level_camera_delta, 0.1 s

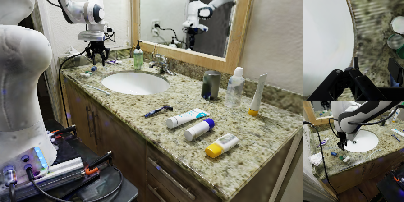R -300 310 1127, -2 100 2, -99 -3 14, 52. Camera 373, 1 43 90, 100 -2 0

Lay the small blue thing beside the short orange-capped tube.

R475501544498495497499
